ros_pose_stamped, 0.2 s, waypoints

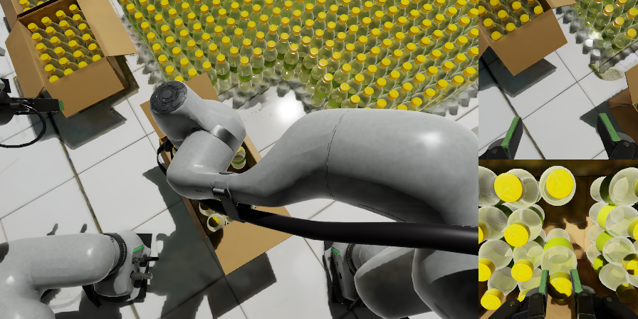R 271 90 207, -4 -1 -100, -86 -50 4, 30. L 349 446 403, 48 1 -88, 1 -100 0, 91. Camera 59 -45 929, 28 4 -96, 1 -100 -4
right_pose: {position: {x: 0.2707, y: 0.0905, z: 0.2075}, orientation: {x: 0.867, y: -0.498, z: -0.015, w: 0.013}}
right_gripper: {position: 0.0300}
left_pose: {position: {x: 0.3487, y: 0.4456, z: 0.4027}, orientation: {x: -0.968, y: -0.005, z: -0.249, w: 0.002}}
left_gripper: {position: 0.0908}

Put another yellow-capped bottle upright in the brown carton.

right_pose: {position: {x: 0.2687, y: 0.0925, z: 0.1735}, orientation: {x: 0.867, y: -0.499, z: 0.001, w: 0.003}}
right_gripper: {position: 0.0000}
